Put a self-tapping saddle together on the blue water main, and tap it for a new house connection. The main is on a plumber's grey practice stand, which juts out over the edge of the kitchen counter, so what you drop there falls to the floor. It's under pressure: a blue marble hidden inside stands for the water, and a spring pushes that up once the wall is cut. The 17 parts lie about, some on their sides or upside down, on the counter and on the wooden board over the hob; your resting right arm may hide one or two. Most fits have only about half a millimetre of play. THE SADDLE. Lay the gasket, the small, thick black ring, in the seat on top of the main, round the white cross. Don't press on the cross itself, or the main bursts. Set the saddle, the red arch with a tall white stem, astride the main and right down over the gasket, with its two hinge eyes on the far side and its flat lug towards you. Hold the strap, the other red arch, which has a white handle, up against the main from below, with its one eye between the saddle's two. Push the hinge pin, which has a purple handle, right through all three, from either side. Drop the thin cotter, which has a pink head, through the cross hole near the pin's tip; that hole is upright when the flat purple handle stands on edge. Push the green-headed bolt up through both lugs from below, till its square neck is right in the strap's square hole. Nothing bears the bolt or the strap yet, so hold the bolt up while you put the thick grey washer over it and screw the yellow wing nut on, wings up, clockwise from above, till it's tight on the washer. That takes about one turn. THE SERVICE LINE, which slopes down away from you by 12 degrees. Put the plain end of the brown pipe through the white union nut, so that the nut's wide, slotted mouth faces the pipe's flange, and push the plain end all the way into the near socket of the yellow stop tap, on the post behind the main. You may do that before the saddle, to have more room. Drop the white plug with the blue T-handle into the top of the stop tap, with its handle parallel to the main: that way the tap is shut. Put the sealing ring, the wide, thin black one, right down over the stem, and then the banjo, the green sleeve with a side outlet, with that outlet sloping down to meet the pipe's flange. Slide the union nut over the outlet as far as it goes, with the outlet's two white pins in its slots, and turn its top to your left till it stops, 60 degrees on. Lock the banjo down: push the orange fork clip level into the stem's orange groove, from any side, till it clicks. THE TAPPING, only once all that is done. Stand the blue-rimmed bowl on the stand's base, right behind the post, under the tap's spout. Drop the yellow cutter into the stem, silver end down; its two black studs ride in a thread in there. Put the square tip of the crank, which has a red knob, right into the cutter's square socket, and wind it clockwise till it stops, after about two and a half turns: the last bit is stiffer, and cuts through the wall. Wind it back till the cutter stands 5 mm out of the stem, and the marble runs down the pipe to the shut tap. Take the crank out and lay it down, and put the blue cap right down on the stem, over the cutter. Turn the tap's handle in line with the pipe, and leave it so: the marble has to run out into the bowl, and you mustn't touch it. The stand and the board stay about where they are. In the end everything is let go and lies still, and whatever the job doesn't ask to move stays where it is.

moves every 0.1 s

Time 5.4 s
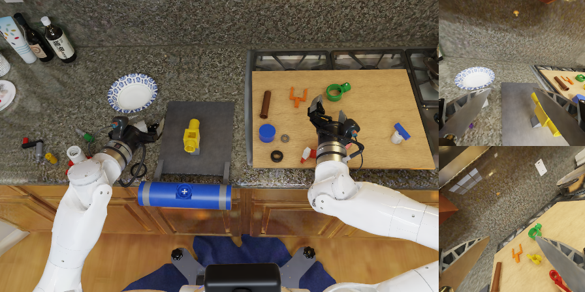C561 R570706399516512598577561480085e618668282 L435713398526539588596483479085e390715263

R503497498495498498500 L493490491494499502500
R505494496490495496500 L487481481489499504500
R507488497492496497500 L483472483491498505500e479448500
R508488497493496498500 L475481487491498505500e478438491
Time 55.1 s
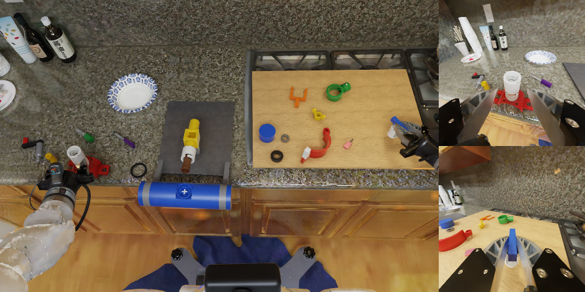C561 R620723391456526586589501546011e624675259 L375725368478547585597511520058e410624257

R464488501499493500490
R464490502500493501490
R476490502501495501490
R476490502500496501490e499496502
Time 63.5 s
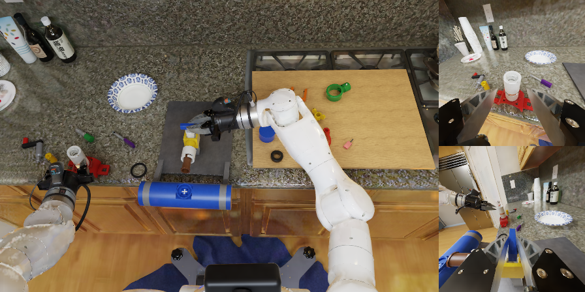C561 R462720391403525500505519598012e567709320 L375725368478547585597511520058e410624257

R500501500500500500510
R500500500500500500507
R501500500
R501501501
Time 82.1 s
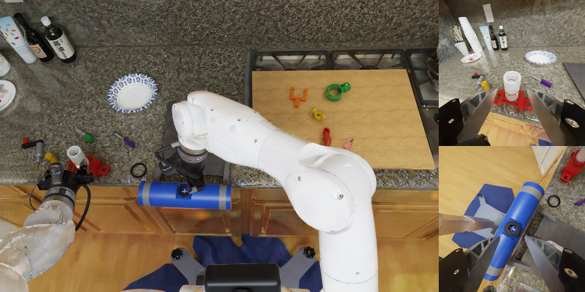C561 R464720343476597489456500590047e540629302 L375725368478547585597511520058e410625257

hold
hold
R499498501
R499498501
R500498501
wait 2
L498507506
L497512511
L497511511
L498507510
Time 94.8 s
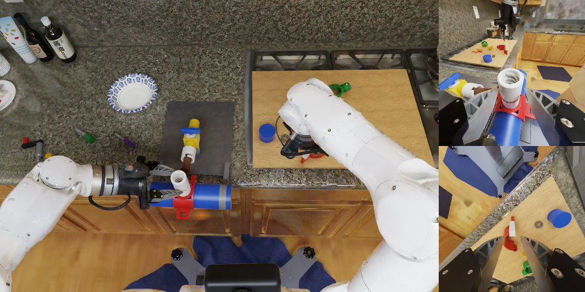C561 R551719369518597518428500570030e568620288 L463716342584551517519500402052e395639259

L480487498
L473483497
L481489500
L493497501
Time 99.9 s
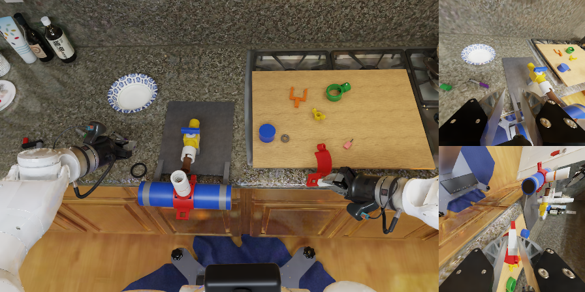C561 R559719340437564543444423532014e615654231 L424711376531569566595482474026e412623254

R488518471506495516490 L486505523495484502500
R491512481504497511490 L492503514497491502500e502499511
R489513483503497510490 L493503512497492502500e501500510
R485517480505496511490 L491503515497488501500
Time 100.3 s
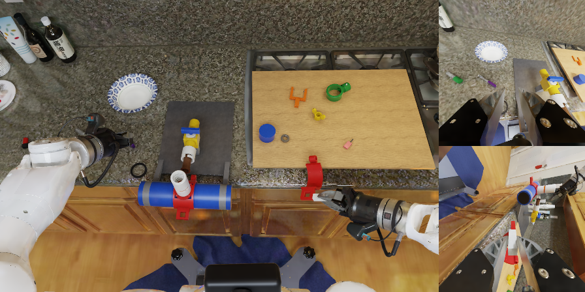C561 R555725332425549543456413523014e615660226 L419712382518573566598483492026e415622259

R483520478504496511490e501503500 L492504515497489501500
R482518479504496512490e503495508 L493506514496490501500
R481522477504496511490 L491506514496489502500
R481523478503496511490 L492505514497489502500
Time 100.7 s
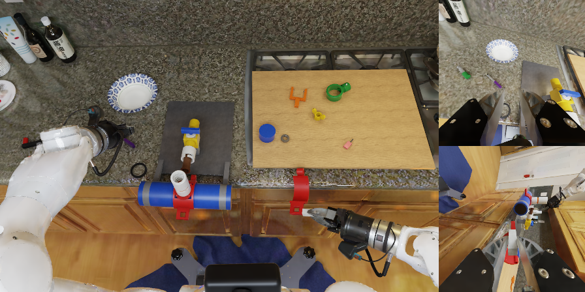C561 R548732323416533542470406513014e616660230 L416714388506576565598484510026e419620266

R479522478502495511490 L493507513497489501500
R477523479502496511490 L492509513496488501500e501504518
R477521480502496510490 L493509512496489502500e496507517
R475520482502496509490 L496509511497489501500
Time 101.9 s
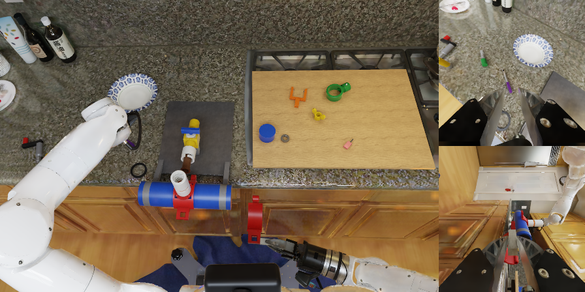C561 R518752309406501534498400499014e624686257 L407729396473584547581493558026e406639287

R476512499501499503490 L503518503497490499500
R480510500 L503517504497489500500
R479513503e495527496 L498524503496484501500e501531529
R473508503e494529493 L501531502495483500500
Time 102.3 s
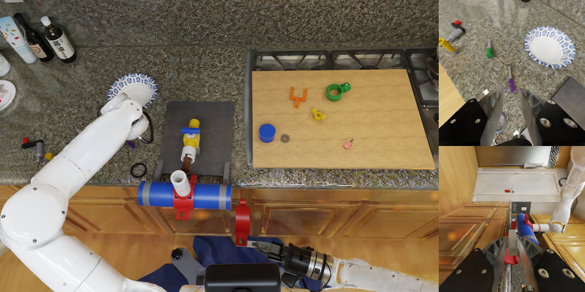C561 R509757309406500533500400499014e623697259 L406739396464586536568498573026e406649297

R472502507 L500529504496483500500
R470497507 L501516504498490500500
R469496505 L500505502499497500500
R469496505 L499498502e492515500
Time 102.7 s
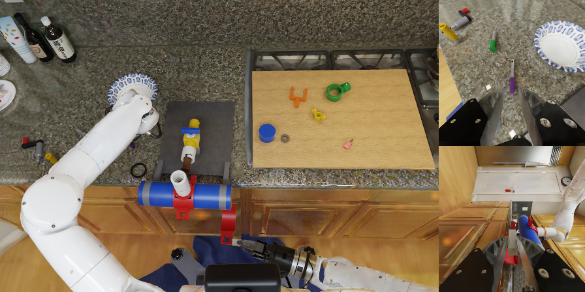C561 R498758311406500533500400500014e620706258 L406744397459586529559501581026e409656304

R469496506 Le490518500
R469496506 L504501500
R469495506e487526497 L503499501
R470496505e486527496
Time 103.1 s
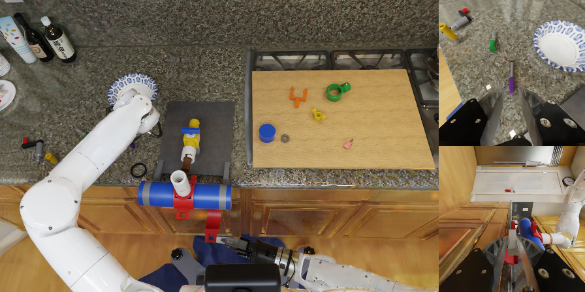C561 R486758312406500533499400499014e616716259 L407744397459587529559501581026e407660305

R470496506 Le494510499
R472495508 Le493512499
R473495511 L502501500
R477493516 L502499501
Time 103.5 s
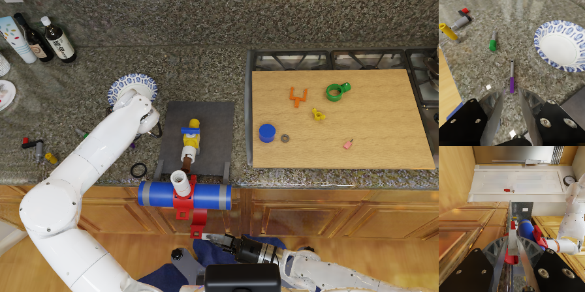C561 R475757316406500533500400499014e610724260 L407744397459587529559501581026e406662305

R482492519
R489493515
R492493513
R492493512
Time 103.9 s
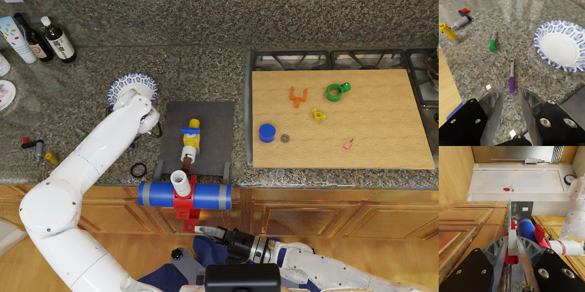C561 R470755321406500533500400499014e607728262 L407744397459587529559501581026e405663305

R493491513
R495493509
R497493506 Le497505499
R499492504 Le497505499
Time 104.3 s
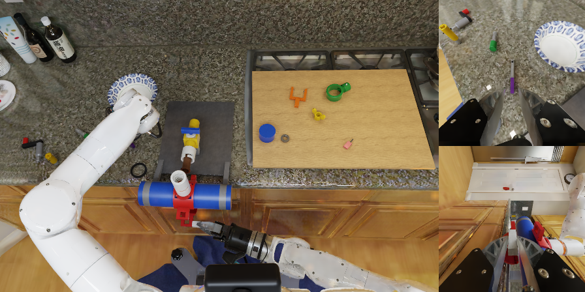C561 R469753323406500533500400499014e606729264 L406744397459587529559501581026e405663305

R499490503
R499490503
R500491504
R500493503
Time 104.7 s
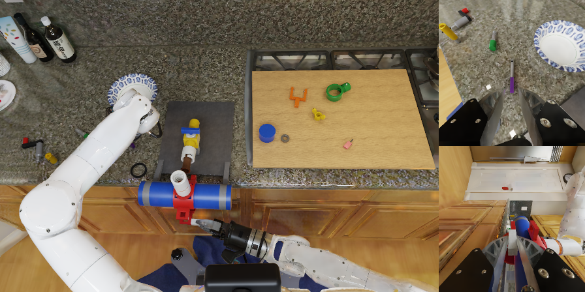C561 R468750324406499533500400499014e606729265 L407744397459587529559501581026e405664305

R500496502
R500498501
R500498501
R500498501
R500498501
R500498502
R500498502
hold
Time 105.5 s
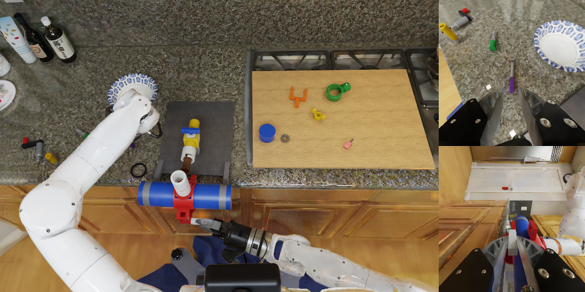C561 R468750325406499533500400499014e606729265 L407744397459587529559501581026e405664305

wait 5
R500498499
R499497498
R500495499
R501494500
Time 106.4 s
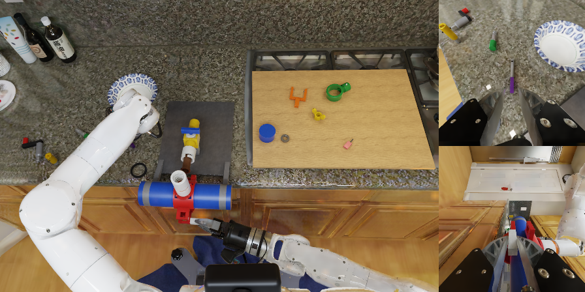C561 R468748324406499533501400499014e606728265 L407744397459587529559501581026e405664305

R501493501
R500493501
R501496501
hold
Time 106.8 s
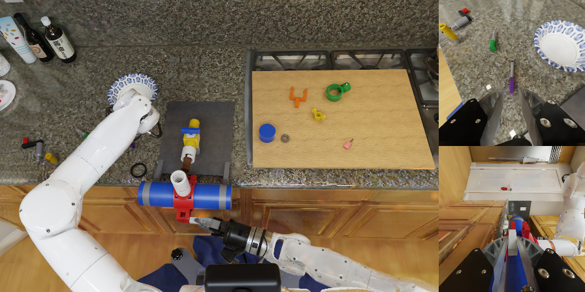C561 R468746324406499533501400499014e607728265 L407744397459587529559501581026e405664305

hold
hold
R500497501
R500494500
R500492500
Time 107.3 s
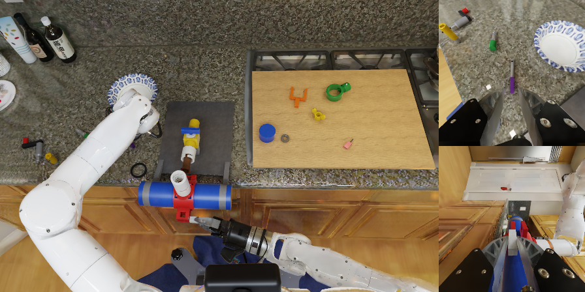C561 R468744324406499533501400499014e607727265 L407744397459587529559501581026e405664305

R500492500
R500495501
R500498500
hold
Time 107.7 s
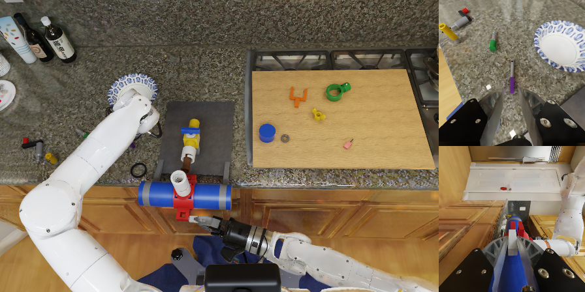C561 R468743324406499533501400499014e608727265 L407744397459587529559501581026e405664305

hold
L497510502
L494517504
L495517502
L495513502
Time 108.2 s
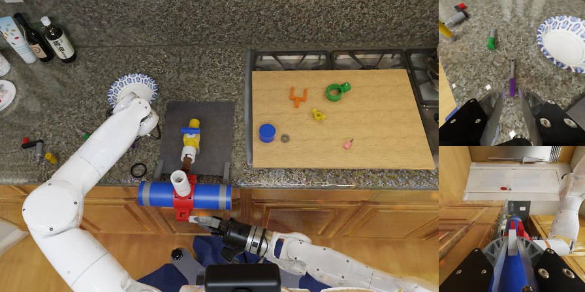C561 R468743324406499533500400499014e608727265 L405749398460587529559501581026e405666305

L497512503
L496512502
L497509502
L498506501
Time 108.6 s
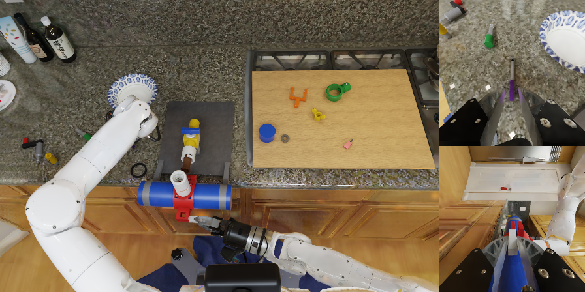C561 R468743324406499533500400499014e608727265 L403753399459587529559501581026e405667306

L498505501
L498507502501500500500
L497508502
L497507501
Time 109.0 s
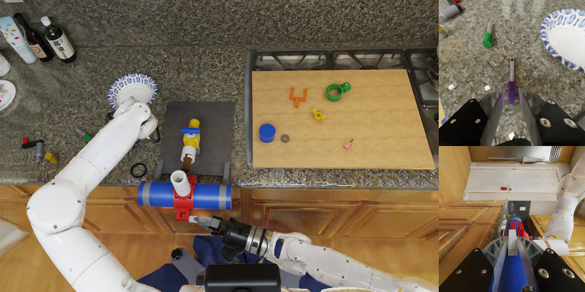C561 R468743324406499533500400499014e608727265 L403755400460587529559500581026e405668306

L498504501
L499502500
hold
hold
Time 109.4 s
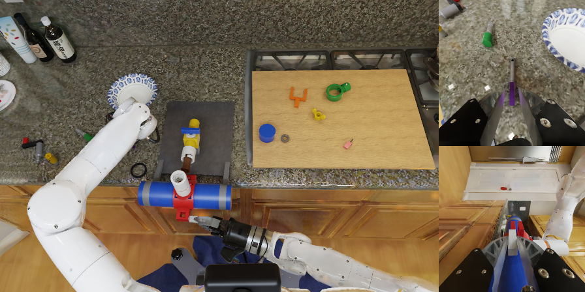C561 R468743324406499533500400499014e608727265 L402756400459587529559500581026e405669306

L500501500500500500474
L500501500500500500474
L500501500500500500488
L500501500500500500491
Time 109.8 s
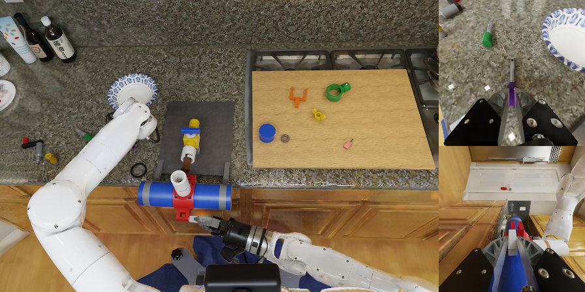C561 R468743324406499533500400499014e608727265 L402756400460587529559500581009e405668306

L500501500500500500491
L500501500500500500491
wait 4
L501487499
L501473499500501500491
L503468499501506500491
L505474497501511499491
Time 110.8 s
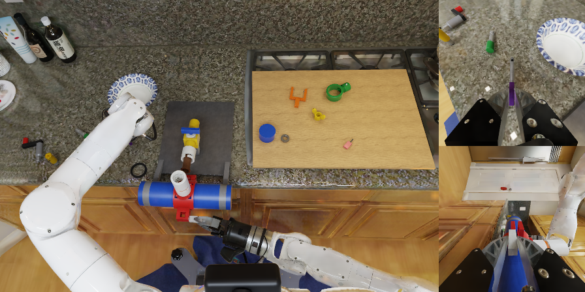C561 R468743324406499533500400499014e608727265 L402748399461587531563500578009e403666303

L507482494500515499491
L509484494501517500491
L510486492501518500491
L511488491500519500491
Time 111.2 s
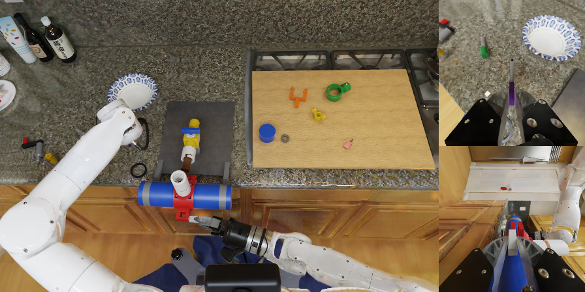C561 R468743324406499533500400499014e608727265 L405743396470587539580500560009e396665294

L510489491500519500491
L510488491501519500491
L509488490501519500491
L510488490500519500491
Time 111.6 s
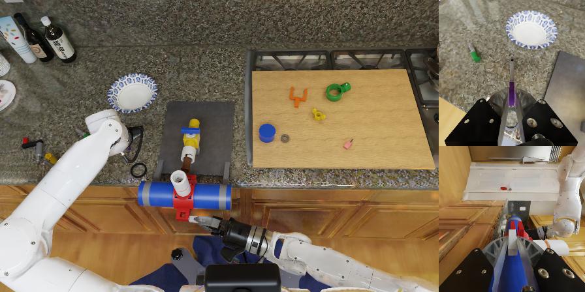C561 R468743324406499533500400499014e608727265 L409740392482587546593501536009e390667285

L510489491500519500491
L509488492501519499491
L509488492501519499491
L509487492501519500491
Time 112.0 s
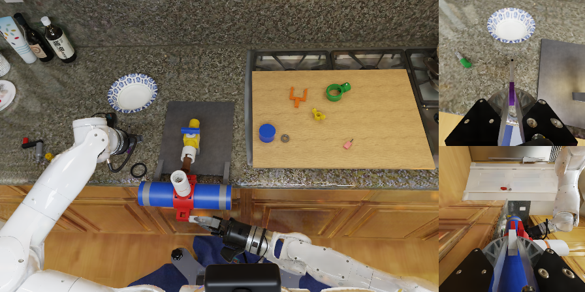C561 R468743324406499533500400499014e608727265 L412737388496587548600500509009e386669277

L510488491501519500491
L509488491502518499491
L509489491501518499491
L506494487500518501491
